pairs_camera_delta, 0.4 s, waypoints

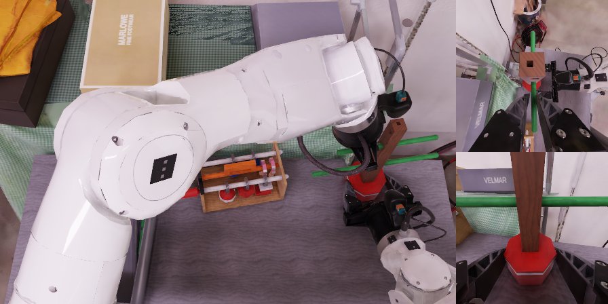R 277 63 1021, -15 -65 74, 99 -15 7, 72. L 233 -7 868, 37 34 86, 17 89 -43, 16. Camera 876, 0 -44 -90

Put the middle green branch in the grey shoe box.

R: position x=+0 y=+0 z=+0 rotation rx=+0.1 ry=+0.0 rz=+0.0 grip=-41 | L: position x=+1 y=+1 z=+1 rotation rx=+0.0 ry=-0.1 rz=+0.1 grip=-16
